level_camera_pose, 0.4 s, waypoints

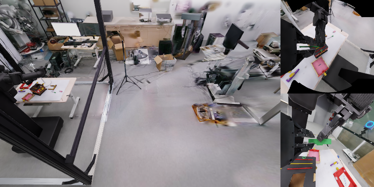R -1764 1467 1527, -70 40 -59, -7 79 61, 25. L -1800 1440 1535, 46 89 5, -70 40 -59, 24. Camera 1713, 0 74 67, 100 0 0
R059867632430540441493579561025 L050860634546589505430540441024

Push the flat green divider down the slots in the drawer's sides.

R059867632430540441493579561000 L051861634546589505430540441000
